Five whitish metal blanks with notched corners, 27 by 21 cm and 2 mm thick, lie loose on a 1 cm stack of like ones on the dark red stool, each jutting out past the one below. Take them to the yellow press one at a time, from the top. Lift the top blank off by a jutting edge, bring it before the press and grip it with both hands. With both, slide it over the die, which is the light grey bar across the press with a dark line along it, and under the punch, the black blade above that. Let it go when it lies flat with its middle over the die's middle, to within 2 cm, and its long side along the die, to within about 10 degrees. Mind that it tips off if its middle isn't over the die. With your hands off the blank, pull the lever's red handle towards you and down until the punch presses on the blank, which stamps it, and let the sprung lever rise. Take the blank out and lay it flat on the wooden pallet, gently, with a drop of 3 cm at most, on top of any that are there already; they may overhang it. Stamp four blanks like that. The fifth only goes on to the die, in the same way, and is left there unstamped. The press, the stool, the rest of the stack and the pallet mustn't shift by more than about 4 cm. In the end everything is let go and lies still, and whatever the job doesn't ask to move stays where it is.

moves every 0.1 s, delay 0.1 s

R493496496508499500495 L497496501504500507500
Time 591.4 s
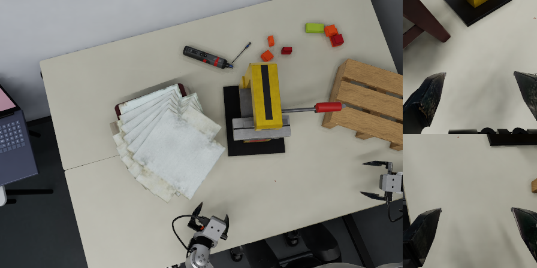C582 R623792256424564514510490599082e659765201 L509793234528560575587518454082e512771157

R486493491517498500495 L494493503507499515500
R480488489524497500492 L492489504510499521491
R478484491527497500495 L491487505511499523491
R478483491527497500492 L491486505511499522491
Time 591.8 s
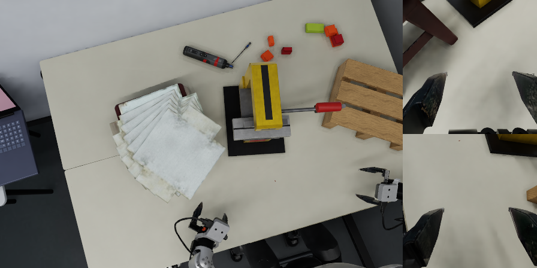C582 R618791252424560526509470595073e660767194 L508791235517557580582537457074e513771154

R478484489526497500495 L491486505511499523495
R478485489526497500492 L491486505511498523493
R478486488526497499495 L491487504511498523495
R478487488526497499492 L492487504511499522493
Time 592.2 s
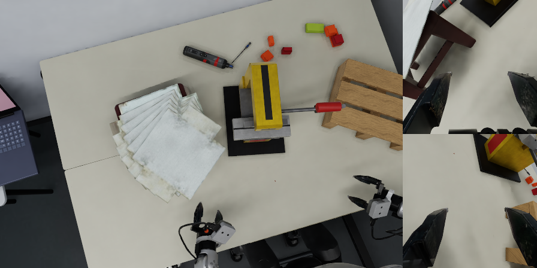C582 R611786249423549541507443582064e658771185 L505787237501549587571561465066e514771152

R478488486526496499494 L492488504511499522495
R478489486525496499492 L492488504511499523492
R477490484524496499495 L493488504510499523495
R476490484524496499492 L494488504510500523493
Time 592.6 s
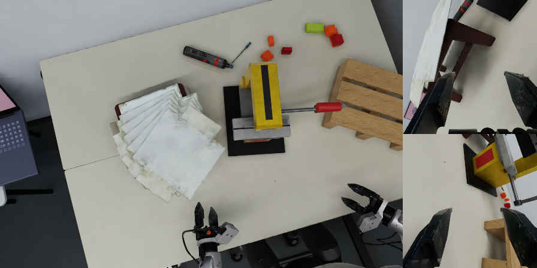C582 R604782245423536552504421561054e654775178 L502783238489536593553581475057e515771150

R475489483524496500495 L494488504510500523495
R475490482524496500492 L494489503510499522493
R475490482524495500495 L493490502510498522495
R476491482522495499492 L493490502509499521493
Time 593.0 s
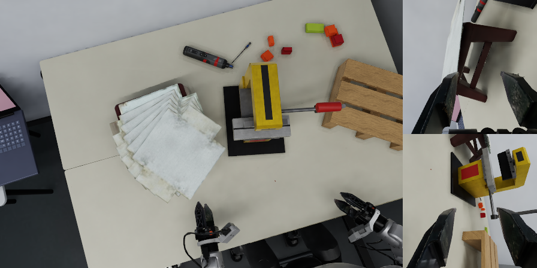C582 R597778241422519559503406535045e648779173 L499779239480520596531594487048e516772150

R479493483518495499494 L494492502508499518495
R482494485515496500500 L496494502506499515500
R487496489509497500500 L498495501504500510500
R488496490507497501495 L499496501503500508495
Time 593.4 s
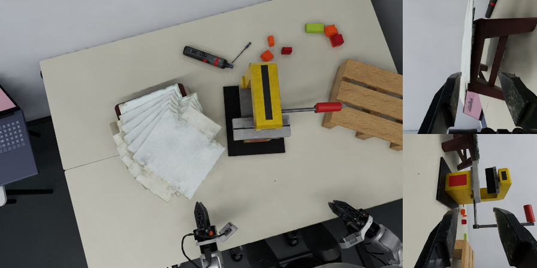C582 R592776238420509560500401515039e643781170 L497777240477509597514599495044e517773150

R488496491506497501495 L499496501503500508495
R488496490507497502500 L498496501504500508500
R488495490507497502500 L498496502504500508500
R488495490508497502500 L499495502504500508500
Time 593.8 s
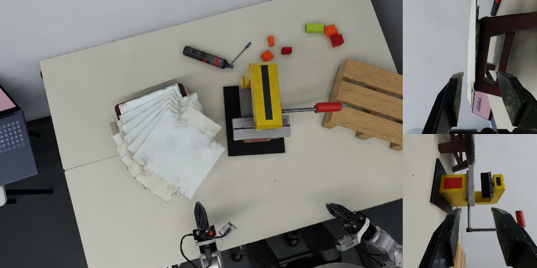C582 R590775237420504559500400507035e640783169 L497775240476503597506600499039e517773150

R489495491507497501500e486505495 L499496501503499508500
R491496492504498501500e489504496 L500497500502500506500
R494497494 L500499500501500503500
R495498495
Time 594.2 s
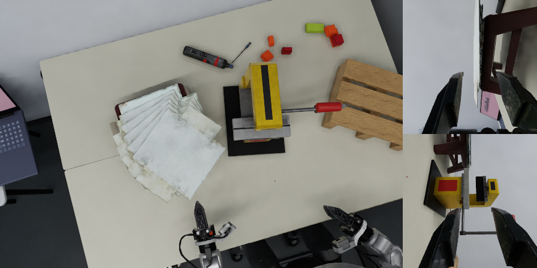C582 R588774235419501559499400501035e637784168 L496775240476499597500600501039e517773150

R495497496
R495498496
R495498496
R496498496
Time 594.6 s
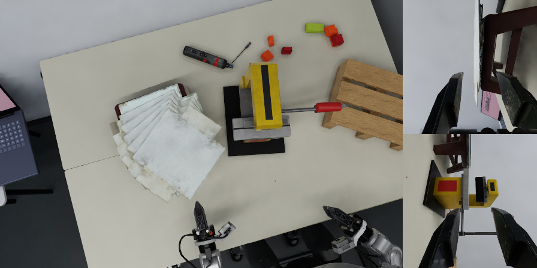C582 R588774235419501558500400501035e637784168 L496775240476499597500600501039e517773150

R497498497
R499499499
hold
hold
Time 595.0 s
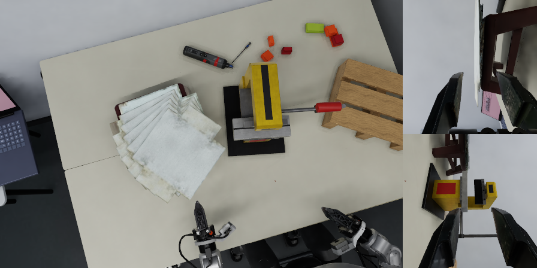C582 R587774234418500558501400500035e637784168 L496775240476499597499600501039e516774152

hold
L497500515
L494500530
L491504532498499500487
L490508525496499500487
L493508516497499501489
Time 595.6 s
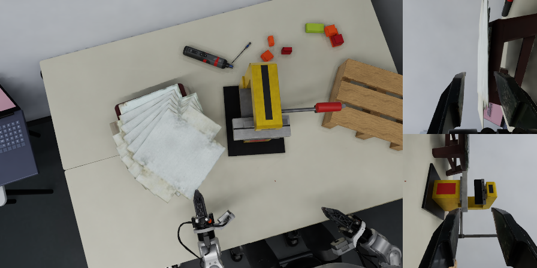C582 R587773234418500558501400501035e637784168 L495774251477497597500600503027e514775160

L494505511
L496504505498499501475
L498501502499499501477
L498500500499500501490
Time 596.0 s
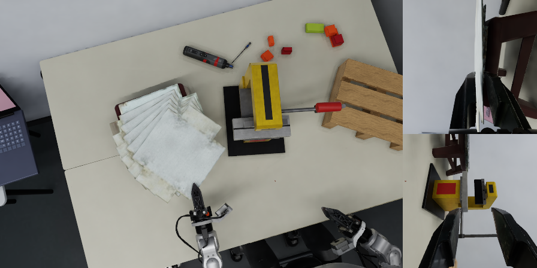C582 R587773234418500558501400501035e637784168 L494775253476498597499600502002e513776163

hold
hold
L498499500
L498495500
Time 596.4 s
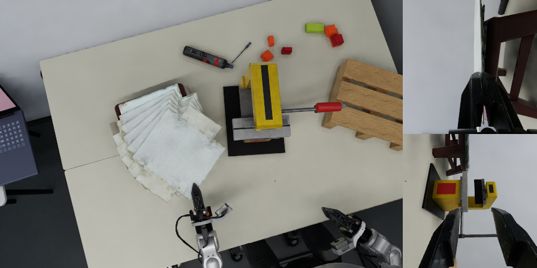C582 R587774234418500558501400501035e637784168 L494775253477499597499600501002e513775163

L498491500
L503483490500503500499
L507477481501506500499
L513478470502511500499
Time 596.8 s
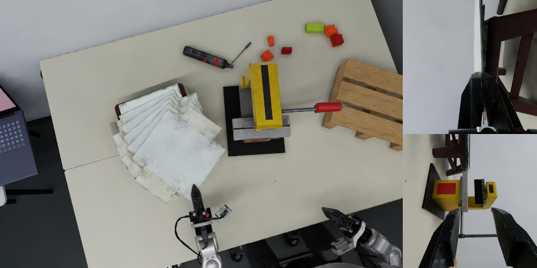C582 R587774234418500558501400501035e637784168 L494773250478502598499600498002e513773159

L517481467504515500499
L520482465505517500499
L521482465505517500499
L521481464506517500499
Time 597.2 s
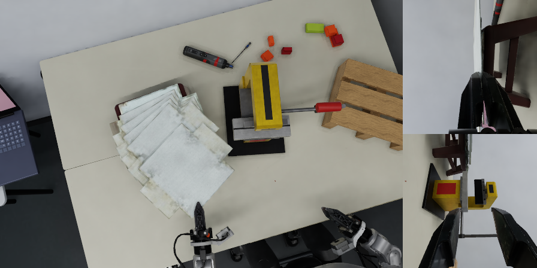C582 R587774234418500558501400501035e637784168 L499772236494504600500600496002e514766148

L519481466506517500499
L524483469506517500499
L528484472506517499499
L526486478506514499499
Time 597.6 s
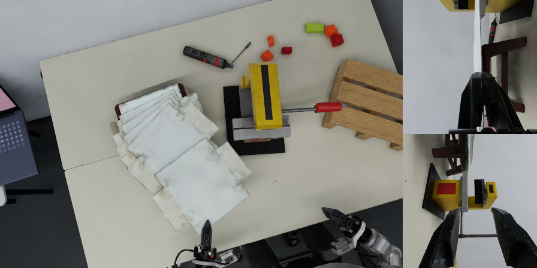C582 R587774234418500558501400501035e637784168 L507770225514503599498600497002e517761141

L530490488506512499499
L534494496505510498499
L534495499505508498499
L537498505503507497499
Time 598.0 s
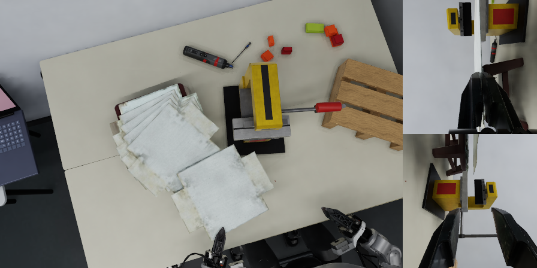C582 R587774234418500558501400501035e637784168 L519770222528501596498600500002e519762139

L536500510503505498499
L537500513503505497499
L538500513503505497499
L539502514502505497499
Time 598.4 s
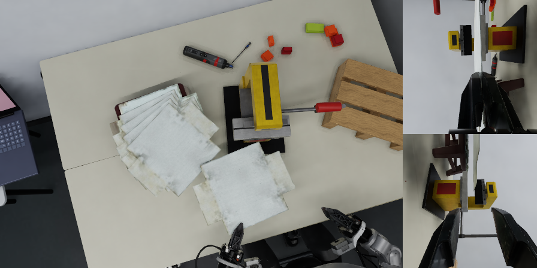C582 R587774234418500558501400501035e637784168 L531771226535501594497600500002e520766140

L537502513502504497499
L526500508502503497499
L522500506501503497499
L520499506501503497499
